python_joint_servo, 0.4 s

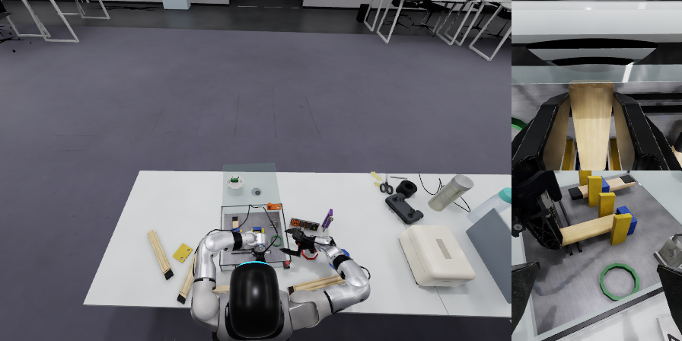R joints -39 -82 66 2 66 -12 44, 285 -137 105, 32 82 -47, 93 -36 0, 79. L joints -88 17 -97 11 7 -9 -65, 258 -28 32, 10 1 -99, -3 100 1, 28. Camera -108 13 1027, 65 -3 -76, -3 -100 2
right.servo_j([-0.681, -1.435, 1.158, 0.036, 1.145, -0.207, 0.766])
right.gripper.move(0.079)
left.servo_j([-1.540, 0.294, -1.699, 0.197, 0.126, -0.163, -1.138])
left.gripper.move(0.028)

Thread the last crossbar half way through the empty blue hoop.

right.gripper.move(0.080)
left.servo_j([-1.541, 0.272, -1.694, 0.314, 0.118, -0.257, -1.129])
left.gripper.move(0.000)
